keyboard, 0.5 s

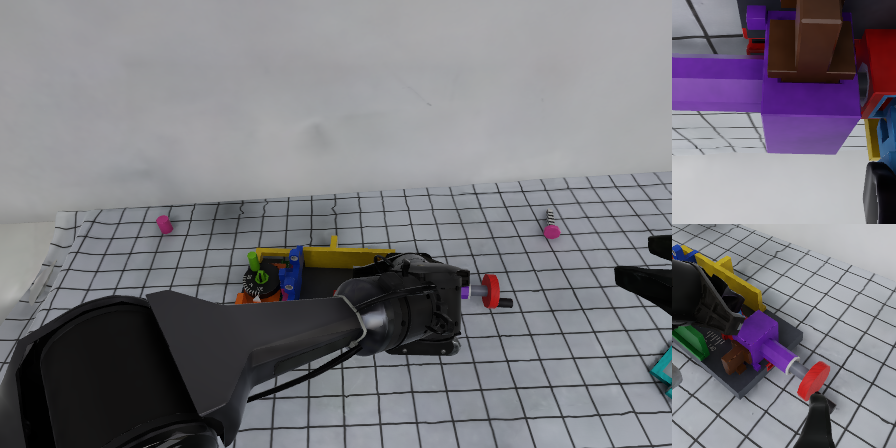R 303 341 262, -51 52 69, 81 0 59, 57. L 80 479 363, 4 70 71, -100 0 6, 9. Camera 577, -3 72 69, 100 4 0

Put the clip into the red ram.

L> f7 x9
